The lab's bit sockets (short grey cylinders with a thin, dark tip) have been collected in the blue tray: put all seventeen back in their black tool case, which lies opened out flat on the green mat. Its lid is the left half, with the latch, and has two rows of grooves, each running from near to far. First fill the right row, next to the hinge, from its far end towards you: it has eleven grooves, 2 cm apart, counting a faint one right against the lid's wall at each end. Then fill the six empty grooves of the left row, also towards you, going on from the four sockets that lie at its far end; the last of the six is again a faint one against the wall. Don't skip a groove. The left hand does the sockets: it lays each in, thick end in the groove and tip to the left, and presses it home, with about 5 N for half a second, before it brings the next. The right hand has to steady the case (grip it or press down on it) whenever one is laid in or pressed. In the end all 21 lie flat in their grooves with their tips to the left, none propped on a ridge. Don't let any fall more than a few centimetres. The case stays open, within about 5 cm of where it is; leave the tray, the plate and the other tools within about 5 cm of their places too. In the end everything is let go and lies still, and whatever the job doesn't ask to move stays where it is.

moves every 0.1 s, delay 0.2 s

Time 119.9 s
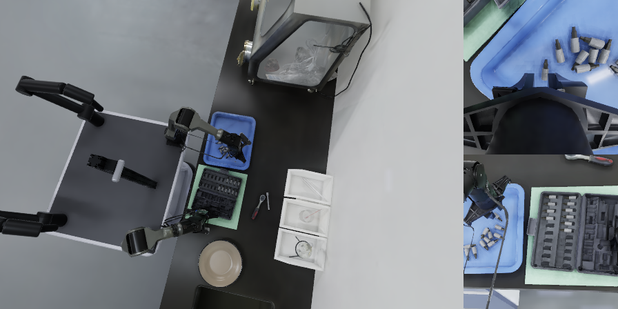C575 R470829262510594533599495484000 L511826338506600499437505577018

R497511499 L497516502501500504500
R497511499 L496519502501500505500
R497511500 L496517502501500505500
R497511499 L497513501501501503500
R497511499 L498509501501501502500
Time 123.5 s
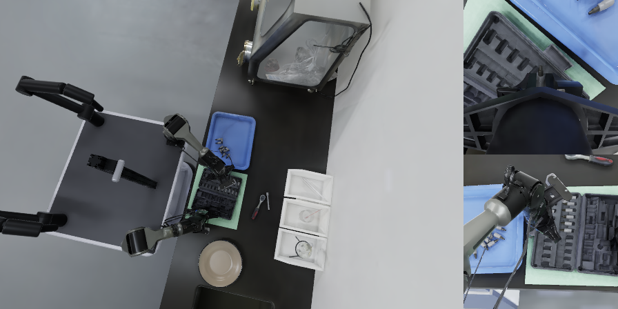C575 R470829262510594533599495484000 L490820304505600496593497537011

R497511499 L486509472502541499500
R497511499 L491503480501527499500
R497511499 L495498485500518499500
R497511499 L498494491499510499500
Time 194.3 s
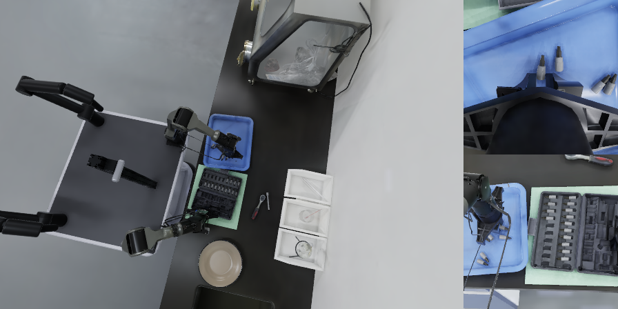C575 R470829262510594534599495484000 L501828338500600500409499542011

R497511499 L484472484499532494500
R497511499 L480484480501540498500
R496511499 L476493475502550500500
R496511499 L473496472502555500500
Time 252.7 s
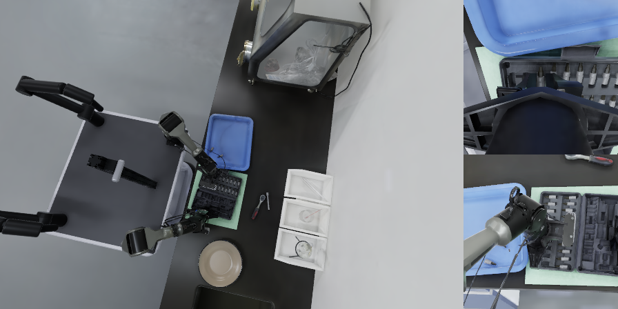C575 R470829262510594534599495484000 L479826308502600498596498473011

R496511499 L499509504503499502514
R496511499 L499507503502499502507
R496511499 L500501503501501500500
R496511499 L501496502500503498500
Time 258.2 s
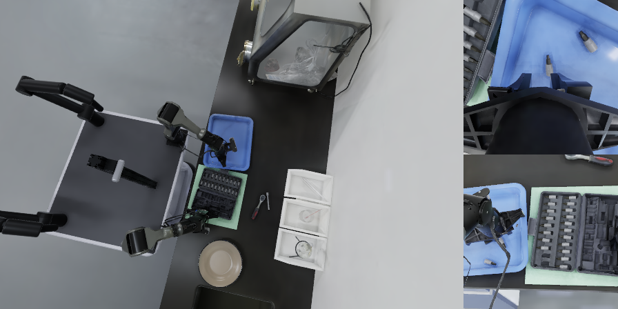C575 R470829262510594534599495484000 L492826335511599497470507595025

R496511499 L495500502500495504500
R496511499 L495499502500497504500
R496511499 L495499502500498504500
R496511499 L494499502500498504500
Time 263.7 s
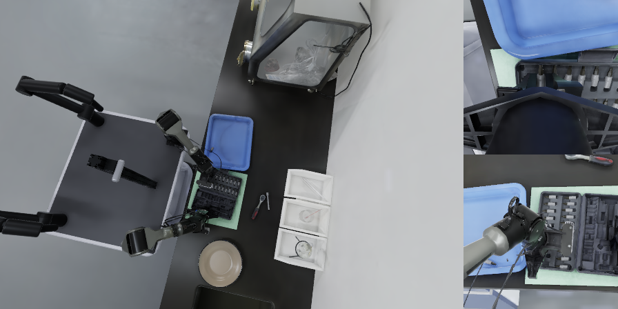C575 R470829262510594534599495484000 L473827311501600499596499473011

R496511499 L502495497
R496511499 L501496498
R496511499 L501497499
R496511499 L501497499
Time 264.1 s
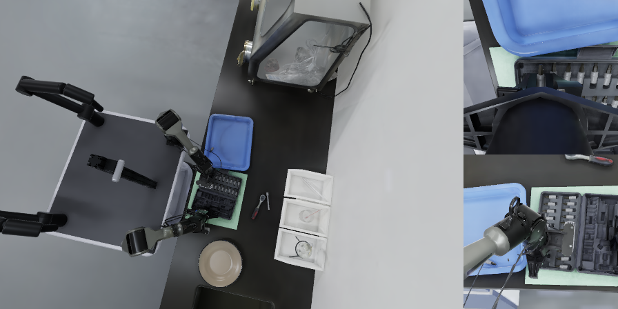C575 R470829262510594534599495484000 L473826310502600499596498472011

R496511499
R496511499
R496511499
R496511499
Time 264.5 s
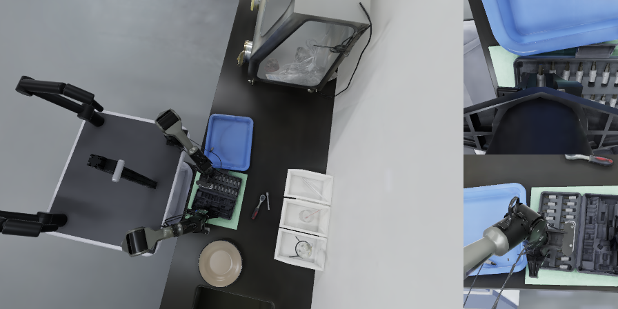C575 R470829262510594534599495484000 L474826310502600498596497472011

R496511499
R496511499 L499507502502500502500
R496511499 L498513503503500503500
R496511499 L498513503503500504500
R496511499 L498513503503500503500
R496511499 L498509503502500502507
R496511499 L499506502502500502507
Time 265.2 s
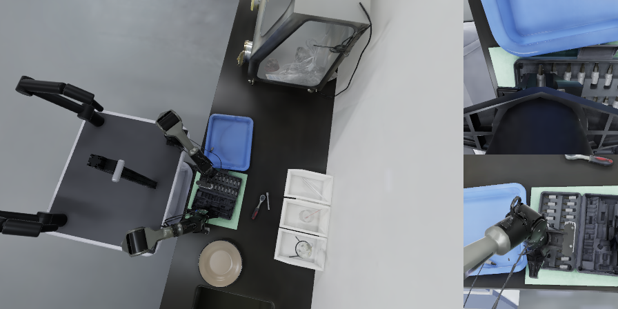C575 R470829262510594534599495484000 L473827310501600499596499472011

R496511499 L500500501501501500505
R496511499 L501496500500503498500
R496511499 L502496500499505496500
R496511499 L502497499498507494500
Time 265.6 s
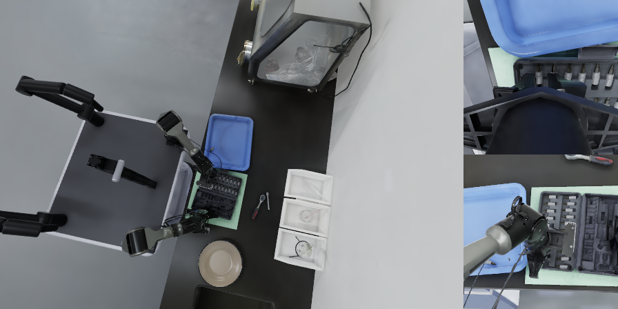C575 R470829262510594534599495484000 L473827310501600500596499471017

R496511499 L505497499497514489500
R496511499 L508497498496520484500
R496511499 L510497496495524480500
R496511499 L512497495495525479500
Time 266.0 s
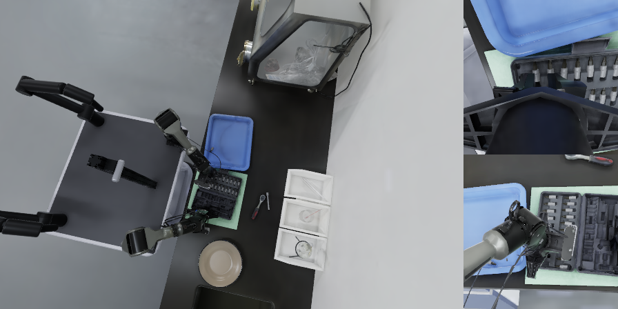C575 R470829262510594534599495484000 L474826309509600496592490462017

R496511499 L510500495496521483500
R496511499 L509502495497517488500
R496511499 L506503496498510493500
R496511499 L504502497499505496500
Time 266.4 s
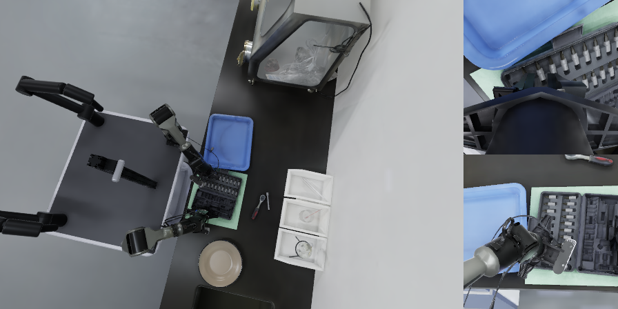C575 R470829262510594534599495484000 L477825309527595487574471439017

R496511499 L503501497499502498500
R496511499 L503501497
R496511499 L502501497
R496511499 L502501497
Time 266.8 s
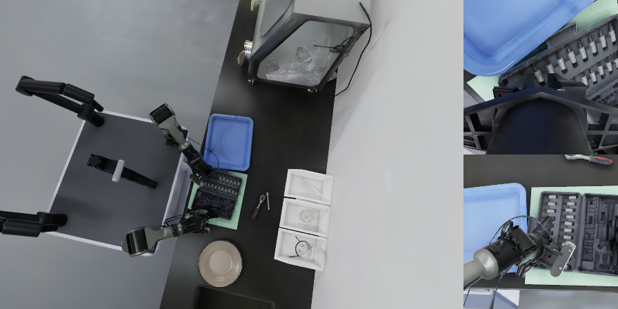C575 R470829262510594534599495484000 L478825309528595486571470436017

R496511499 L501507499500501500500
R496511499 L500512501502501501500
R496511499 L499514502503500502500
R496511499 L499514503504500503500
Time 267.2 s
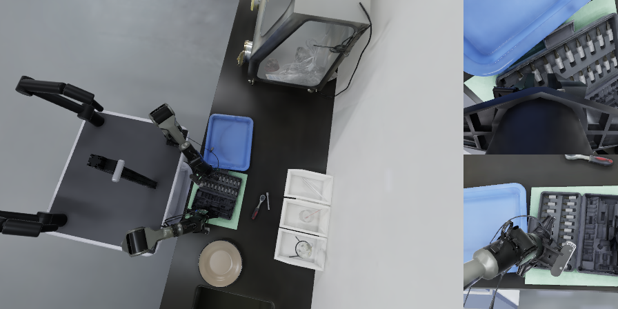C575 R470829262510594534599495484000 L478825308529595485570468436017

R496511499 L499511502503500502500
R496511499 L499508502
R496511499 L499507502
R496511499 L499508502
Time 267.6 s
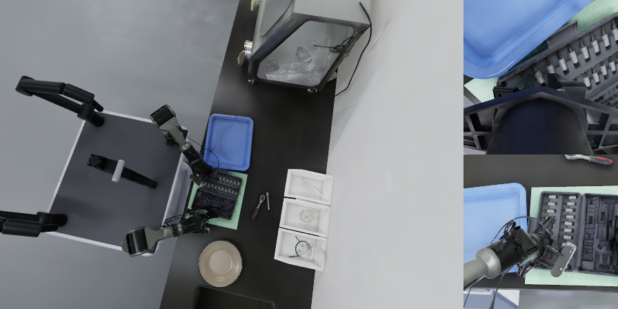C575 R470829262510594534599495484000 L478827308528595486570470435017

R496511499 L499508502
R496511499 L499508502
R496511499 L499507502
R496511499 L499507502
R496511499 L499497502502499502528
R496511499 L499488502501499502528
R496511499 L497482506499496501515
R496511499 L498475507495493499500
R496511499 L500476514491480501500
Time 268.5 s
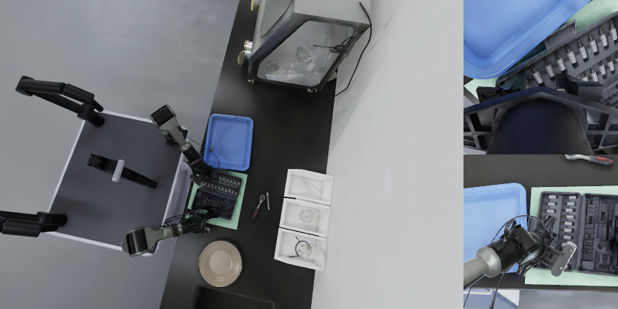C575 R470829262510594534599495484000 L478826308528595487570471434043

R496511499 L500482522489469505500
R496511499 L499490533487455510500
R496511499 L499495538486447512500
R496511499 L499497540485441513500
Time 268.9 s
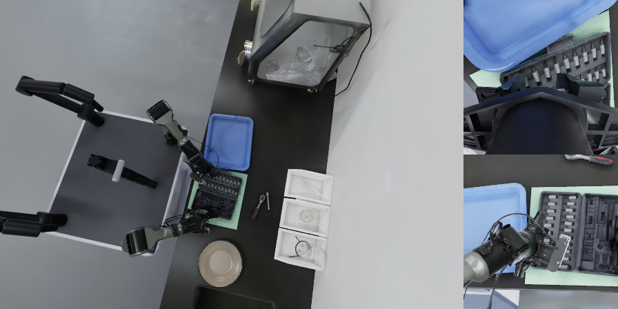C575 R470829262510594534599495484000 L479820312530594485581466453044

R496511499 L499498540485439513500
R496511499 L499498540484437513500
R496511499 L499499540484436513500
R496511499 L498499540484435512500
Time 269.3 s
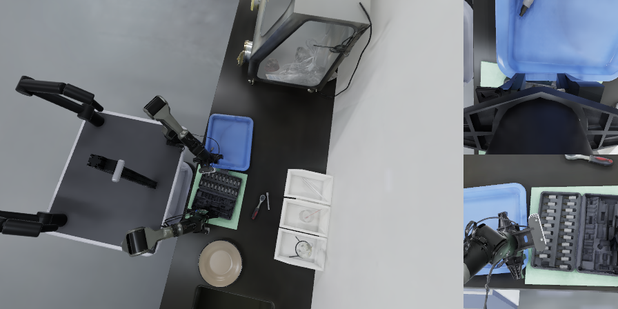C575 R470829262510594534599495484000 L479819327527596490594476525044

R496511499 L498499539485435512500
R496511499 L497505535488441513500
R496511499 L497510530491447513500
R496511499 L496511521494462511500
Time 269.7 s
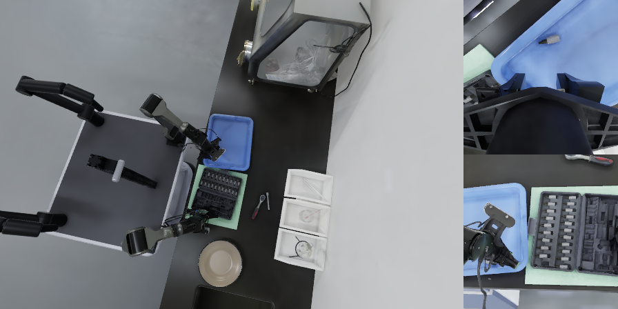C575 R470829262510594534599495484000 L480819338524597492562491578044

R496511499 L495511514496475510500
R496511499 L494509507498486508500
R496511499 L494506504499493506500
R496511499 L494504502499496505500
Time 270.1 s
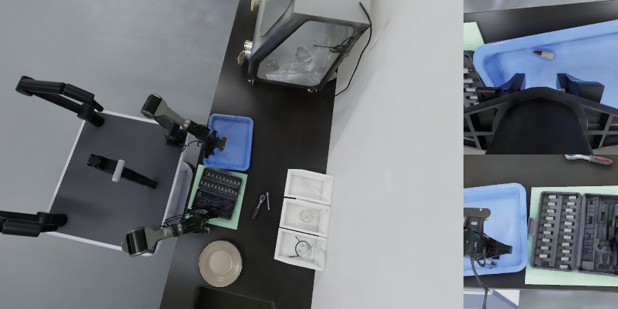C575 R470829262510594534599495484000 L480821345519598495526500597044

R496511499 L494504502500497504500
R496511499 L494504501500498504500
R496511499 L494503501500498504500
R496511499 L495503501500498503500
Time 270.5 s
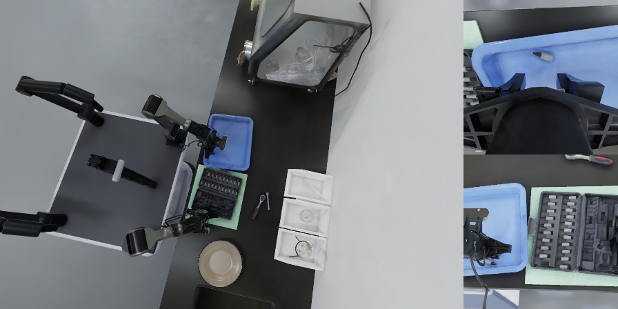C575 R470829262510594534599495484000 L480821345518598495524501597044

R496511499 L497502501
R496511499 L498501500
R496511499
R496511499
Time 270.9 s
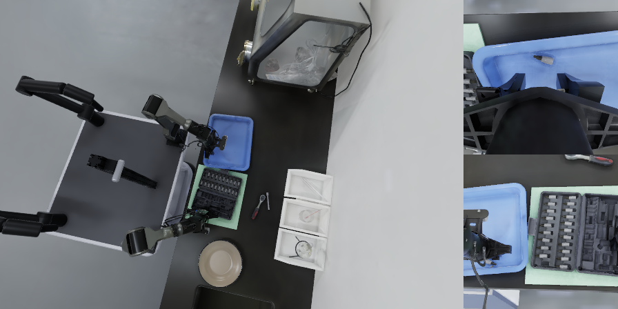C575 R470829262510594534599495484000 L479822345516599495522501597044

R496511499
R496511499
R496511499
R496511499 L498507501501500503500
R496511499 L497513502502500506500
R496511499 L494520503503500509500
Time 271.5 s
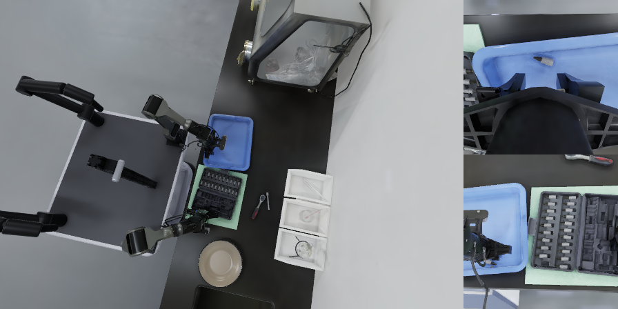C575 R470829262510594534599495484000 L479822345515599495522501598044

R496511499 L493523503504500511500
R496511499 L493521503504501510500
R496511499 L493518503503501508500
R496511499 L496511502502501505500
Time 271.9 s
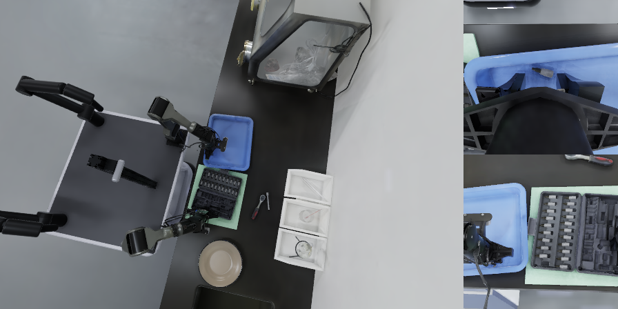C575 R470829262510594534599495484000 L476829346504600499521500598044

R496511499 L498507501501501503500
R496511499 L498504501
R496511499
R496511499 L499501501500501501484
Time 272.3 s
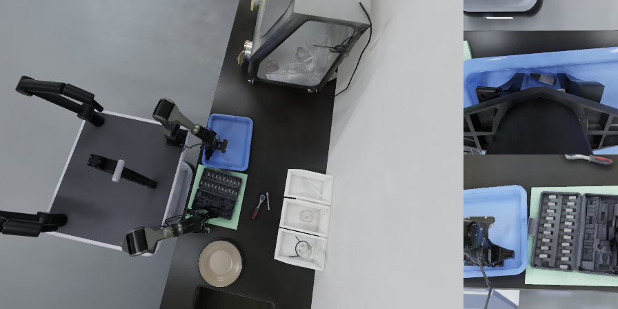C575 R470829262510594534599495484000 L475832346499600501521499598044

R496511499 L499501501500501501484
R496511499 L499501501501501501491
R496511499 L500501501501501501494
R496511499 L500501501500500500494
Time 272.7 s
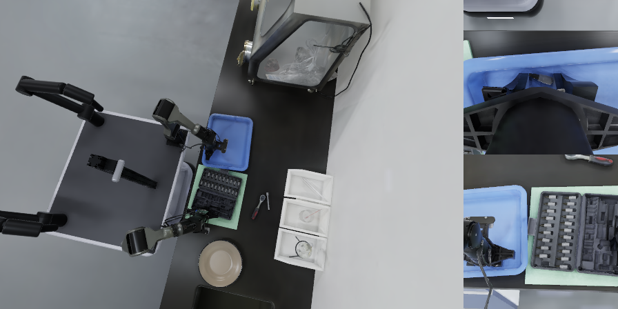C575 R470829262510594534599495484000 L475832346499600501521500598034

R496511499 L500501501500501500494
R496511499 L500501501501501500504
R496511499
R496511499 L499501501
R496511499
R496511499 L500494501500500500500
R496511499 L501486500499500499500
R496511499 L515483501499500496500
R496511499 L530479501498500492500
R496511499 L540487501498500493500
R496511499 L543497502500501497500
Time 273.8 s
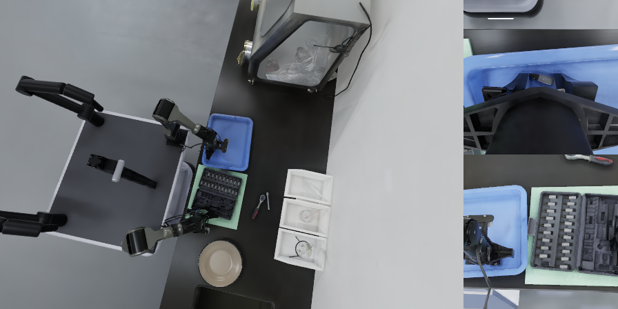C575 R470829262510594534599495484000 L479830346501600500520500598034

R496511499 L527506502501502501500
R496511499 L512509502501502503500
R496511499 L503503501
R496511499 L503496500
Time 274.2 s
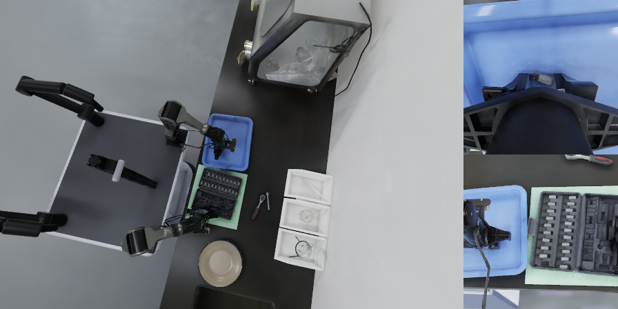C575 R470829262510594534599495484000 L488832347500600500520500598034

R496511499 L502497500500500499514
R496511499 L502497500500500499510
R496511499 L501496500500500499505
R496511499 L501496499
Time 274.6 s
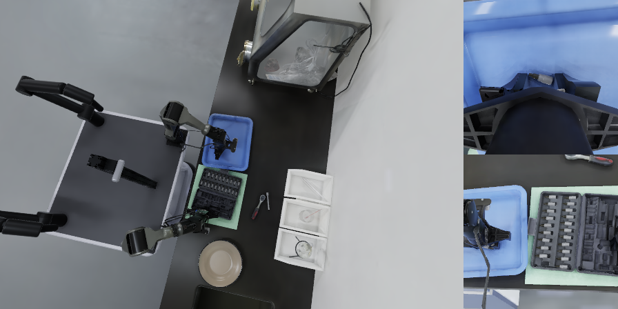C575 R470829262510594534599495484000 L488832347499600500521500598041

R496511499 L501496499
R496511499 L501497500
R496511499 L501489500
R496511499 L501481500
R496511499 L507464525499491490500
R496511499 L514449549497481480500
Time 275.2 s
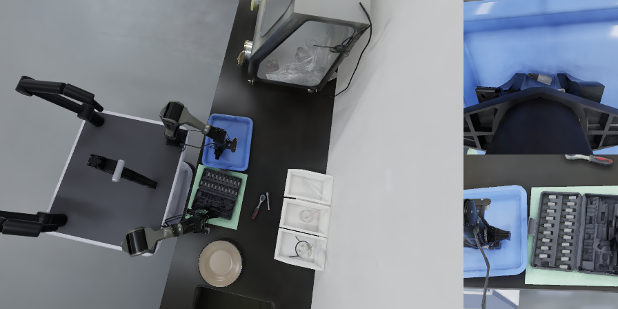C575 R470829262510594534599495484000 L488832347498600500521500598044

R496511499 L517459568499474481500
R496511499 L517477574501473486500
R496511499 L511492549502482493500
R496511499 L508496524501492495500
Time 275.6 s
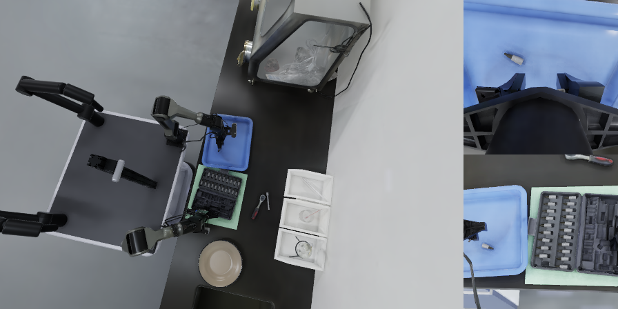C575 R470829262510594534599495484000 L492820362513599499500501600044

R496511499 L507496506501498495500
R496511499 L507496502501500496500
R496511499 L507496501500500496500
R496511499 L506496502500500496500
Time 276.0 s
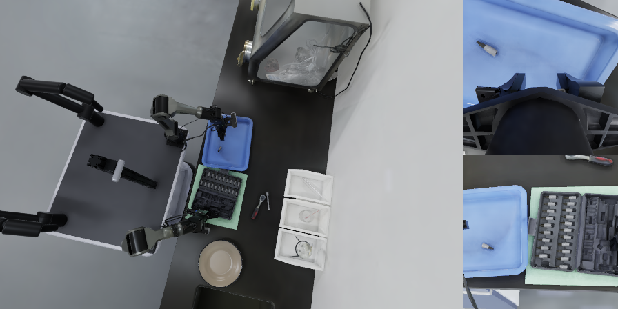C575 R470829262510594534599495484000 L492819371514599502488500599044

R496511499 L506496501500500496500
R496511499 L504497501501500497500
R496511499 L502498500
R496511499
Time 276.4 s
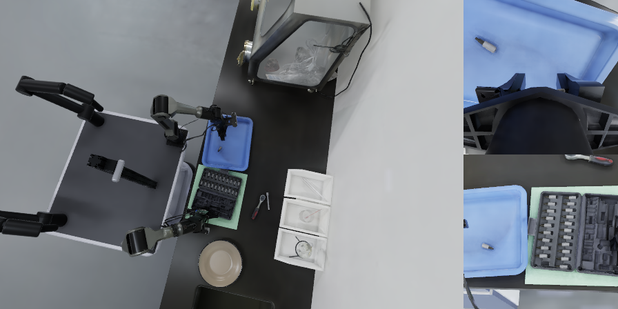C575 R470829262510594534599495484000 L494819371517599502488500599044

R496511499
R496511499
R496511499
R496511499 L499501496498494500500
R496511499 L498502491497489501500
R496511499 L496502478493476500482
